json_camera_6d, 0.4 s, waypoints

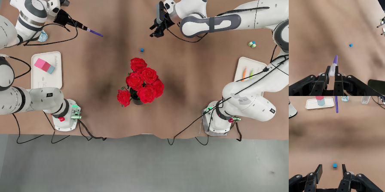R 47 -409 1008, -64 18 75, -1 -97 22, 50. L -372 -422 978, 63 7 77, 70 38 -61, 15. Camera 1122, 0 -23 -97
{"right": {"position": [0.047, -0.409, 1.008], "rotation": [-0.766, -0.139, -0.627, -0.008, -0.974, 0.225], "gripper": 0.050}, "left": {"position": [-0.372, -0.422, 0.978], "rotation": [0.334, -0.924, -0.185, 0.702, 0.375, -0.605], "gripper": 0.015}}

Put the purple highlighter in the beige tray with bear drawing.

{"right": {"position": [0.047, -0.409, 1.008], "rotation": [-0.765, -0.138, -0.629, -0.009, -0.974, 0.225], "gripper": 0.050}, "left": {"position": [-0.206, -0.415, 0.998], "rotation": [0.240, -0.964, -0.111, 0.654, 0.245, -0.716], "gripper": 0.000}}
